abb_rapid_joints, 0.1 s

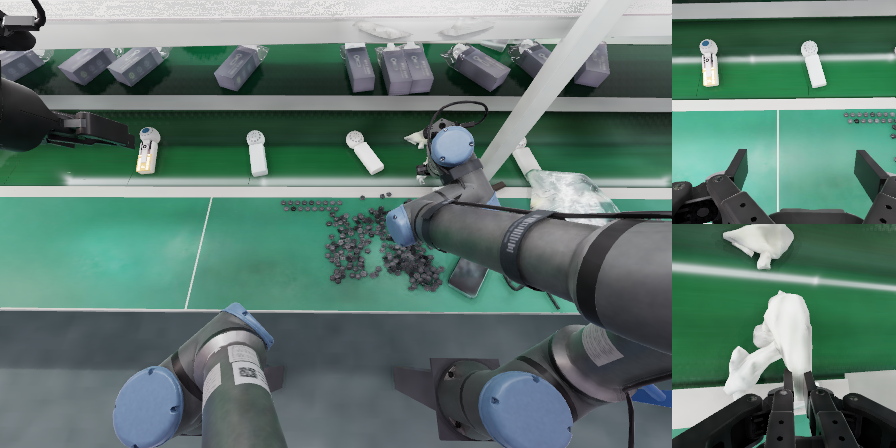R joints -64 -105 -127 -20 65 20, 575 -296 80, 44 -26 -86, -4 -96 26, 10. L joints -45 -53 -111 -85 70 41, 371 360 431, 49 1 -87, -1 -100 -1, 88. Camera 73 -8 761, 44 2 -90, 1 -100 -1
T_ROB_R: MoveAbsJ [-63.8,-104.6,-126.9,-20.1,64.9,20.2], vmax, fine, tool0;
T_ROB_R: g_MoveTo 10.1;
T_ROB_L: MoveAbsJ [-45.3,-52.5,-110.6,-84.6,70.2,40.8], vmax, fine, tool0;
T_ROB_L: g_MoveTo 87.6;

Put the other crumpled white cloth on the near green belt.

T_ROB_R: MoveAbsJ [-66.3,-111.2,-119.6,-19.8,65.7,17.6], vmax, fine, tool0;
T_ROB_R: g_MoveTo 0.0;
